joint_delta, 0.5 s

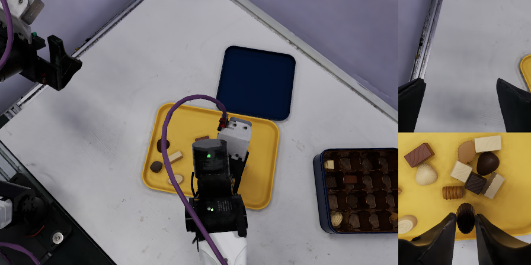R joints 47 120 92 -31 13 18, 353 43 69, 51 23 -83, 43 -90 1, 22. L joints 28 58 52 -27 14 9, 293 421 223, 84 17 -51, 20 -98 0, 86. Camera 247 -6 762, 19 20 -96, 68 -73 -2

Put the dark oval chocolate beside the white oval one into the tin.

R411451571408492483495 L500500500500500500501
